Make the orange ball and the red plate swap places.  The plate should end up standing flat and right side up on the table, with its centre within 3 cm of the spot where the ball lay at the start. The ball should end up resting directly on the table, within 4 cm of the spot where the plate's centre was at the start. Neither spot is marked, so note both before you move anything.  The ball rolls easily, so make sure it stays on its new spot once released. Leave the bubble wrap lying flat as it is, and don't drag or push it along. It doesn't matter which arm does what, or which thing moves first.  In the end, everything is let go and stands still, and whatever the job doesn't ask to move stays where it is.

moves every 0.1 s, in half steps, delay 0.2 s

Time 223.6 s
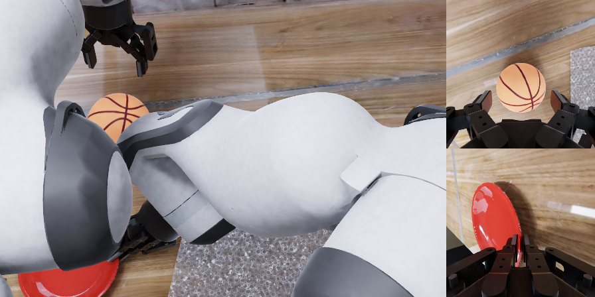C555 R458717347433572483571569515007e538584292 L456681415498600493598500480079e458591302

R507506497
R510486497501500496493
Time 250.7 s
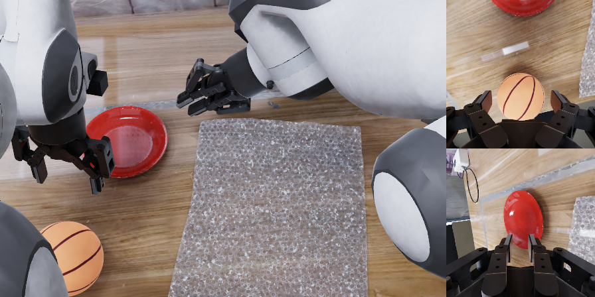C555 R486692405425566503566575497022e557585308 L445684360496598480598500479079e458563269

hold
hold
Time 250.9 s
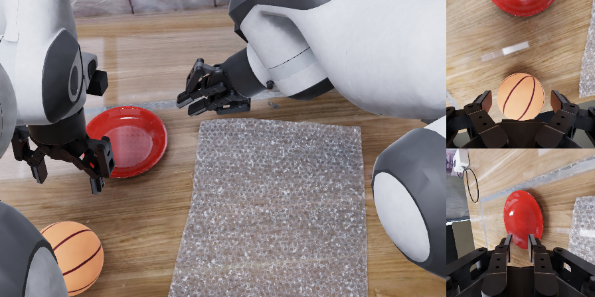C555 R486692405425566503566575497022e557585308 L445684360496598480598500479079e458563269

hold
hold
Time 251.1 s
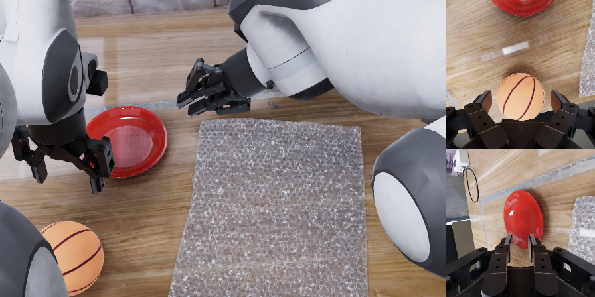C555 R486692405425566503566575497022e557585308 L445684360496598480598500479079e458563269

hold
hold
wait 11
done
